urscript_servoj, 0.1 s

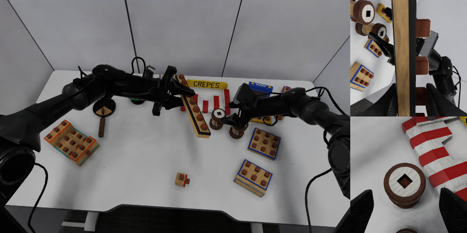R joints 0 118 -78 57 49 -104, 452 -162 99, 29 64 -71, 91 -41 0, 67. L joints -20 107 -82 -76 55 -3, 387 -15 253, 17 -91 -38, 33 -31 89, 27. Camera 20 -8 695, 56 4 -83, 7 -100 0
servoj([0.0006, 2.0664, -1.3644, 1.0023, 0.8473, -1.8100]) # right
rq_move(83) # right
servoj([-0.3561, 1.8673, -1.4321, -1.3346, 0.9519, -0.0572]) # left
rq_move(186) # left

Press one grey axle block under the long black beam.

servoj([0.0006, 2.0664, -1.3634, 1.0023, 0.8473, -1.8100]) # right
rq_move(82) # right
servoj([-0.3525, 1.8681, -1.4242, -1.3505, 0.9840, -0.0407]) # left
rq_move(255) # left
